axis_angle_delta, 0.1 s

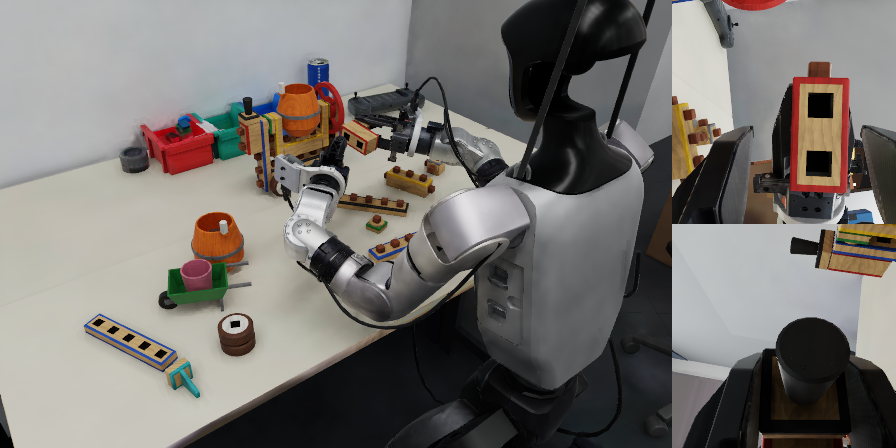R 421 -25 186, 74 65 14, 17 1 -98, 31. L 384 51 172, 66 -74 9, -16 -2 99, 46. Camera -325 574 625, 67 -49 -57, -59 -81 0

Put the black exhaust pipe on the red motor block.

right position: 0.0 0.0 0.0; rotation: -0.14 0.99 -0.07 0.1; gripper: 0.0
left position: 0.3 -0.9 0.5; rotation: -0.01 -0.47 -0.88 1.4; gripper: 4.5
